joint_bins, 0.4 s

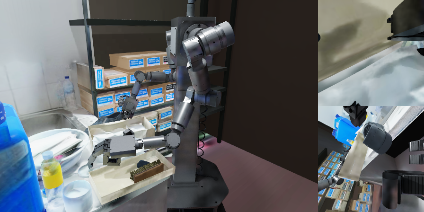R joints -98 105 -107 100 165 73 100, 399 -155 44, 22 98 0, 14 -3 99, 113, tips -60 -33 151, -97 -161 147, -73 -182 144, -6 -90 64. L joints -66 -120 -137 84 -118 -59 -50, 385 356 26, 9 -44 -89, 86 49 -15, 119, tips -61 52 145, -88 182 129, -71 214 122, -11 105 32. Torso joints 123. Base. Camera 223 1184 581, -5 -94 -34, -100 5 0

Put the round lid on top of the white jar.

128 128 128 128 128 128 128 233 128 128 128 128 128 128 128 128 128 128 128 128 147 128 135 137 119 120 126 234 128 128 128 128 128 128 128 128 128 128 128 128 128 128 128 128
